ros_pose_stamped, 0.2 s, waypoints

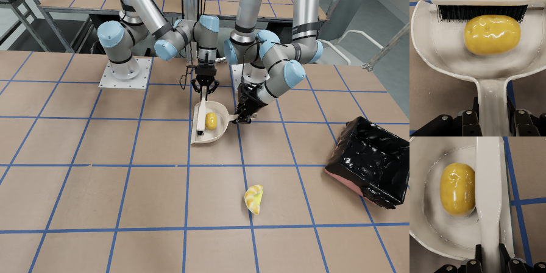R 234 66 78, 42 -3 -91, -8 -100 0, 22. L 352 209 73, -3 -42 -91, -100 7 0, 30. Camera 814 24 705, -50 6 -86, 2 100 6
right_pose: {position: {x: 0.2336, y: 0.0655, z: 0.0779}, orientation: {x: 0.976, y: -0.038, z: 0.216, w: 0.007}}
right_gripper: {position: 0.0223}
left_pose: {position: {x: 0.3515, y: 0.2087, z: 0.0727}, orientation: {x: 0.665, y: -0.716, z: 0.145, w: 0.157}}
left_gripper: {position: 0.0297}

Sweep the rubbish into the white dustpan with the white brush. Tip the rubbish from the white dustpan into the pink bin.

right_pose: {position: {x: 0.2326, y: 0.0513, z: 0.1114}, orientation: {x: 0.976, y: -0.038, z: 0.217, w: 0.007}}
right_gripper: {position: 0.0002}
left_pose: {position: {x: 0.3525, y: 0.2090, z: 0.0729}, orientation: {x: 0.668, y: -0.712, z: 0.148, w: 0.157}}
left_gripper: {position: 0.0000}
